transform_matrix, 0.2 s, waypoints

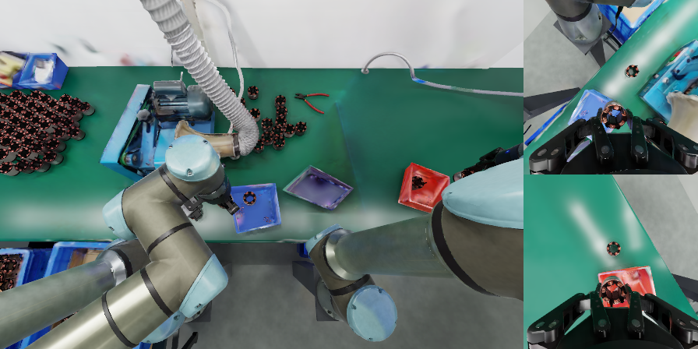R 356 -665 149, 0 1 -100, -82 57 0, 49. L 279 116 178, 0 0 -100, 73 69 0, 49. Camera 150 6 788, 32 0 -95, 0 -100 0
right matrix: -0.568 -0.823 0.001 0.356 -0.823 0.568 0.008 -0.665 -0.007 0.004 -1.000 0.149; gripper: 0.049
left matrix: -0.685 0.728 -0.003 0.279 0.728 0.685 0.002 0.116 0.004 -0.001 -1.000 0.178; gripper: 0.049

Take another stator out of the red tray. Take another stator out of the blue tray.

right matrix: -0.654 -0.757 0.003 0.358 -0.757 0.654 0.006 -0.690 -0.007 0.001 -1.000 0.181; gripper: 0.035
left matrix: -0.709 0.706 -0.004 0.275 0.706 0.709 0.003 0.166 0.005 -0.001 -1.000 0.210; gripper: 0.035
